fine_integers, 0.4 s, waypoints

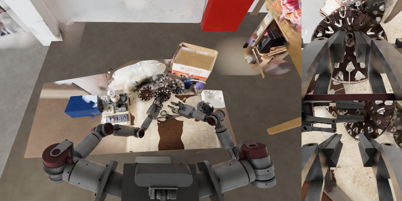R 467 -124 91, 54 62 -57, 76 -64 2, 26. L 541 -60 77, 88 -46 -15, -42 -56 -72, 13. Camera -2 38 1191, 42 0 -91, 0 -100 1
46713,-12403,9077,-22592,-10644,-11901,2594,54105,-5964,7681,-17759,13500,-18929,1304

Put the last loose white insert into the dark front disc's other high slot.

42458,-10890,4614,-21480,-11240,-11721,2700,54106,-5966,7681,-17759,13500,-18929,795
